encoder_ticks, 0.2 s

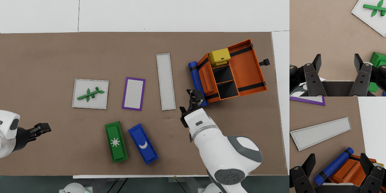R joints 35 -15 -17 -145 -58 167 -7, 522 -177 200, 65 14 -75, 75 -23 62, 87. L joints -12 -33 5 -140 3 109 -34, 386 400 245, 2 0 -100, 49 -87 1, 64. Camera 450 -11 870, 12 1 -99, -1 -100 -1
2451,1880,1856,403,1392,3954,1967,87,1916,1675,2109,460,2081,3287,1663,64

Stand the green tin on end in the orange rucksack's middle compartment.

2441,1846,1895,373,1316,3951,1989,87,1924,1726,2139,528,2090,3259,1711,64
